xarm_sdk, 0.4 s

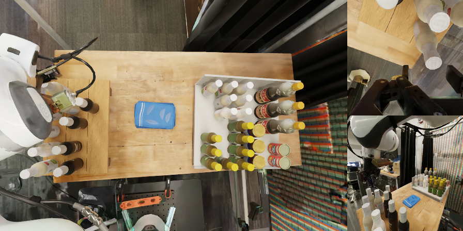R 611 307 305, 23 11 -97, -45 90 0, 52. Camera 452 7 912, 8 -14 -99, -2 -99 14
arm.set_servo_cartesian([611.0, 307.3, 304.8, -179.8, 14.8, -153.5])
arm.set_gripper_position(552)

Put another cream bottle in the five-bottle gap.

arm.set_servo_cartesian([613.4, 327.8, 303.6, -180.1, 14.6, -152.5])
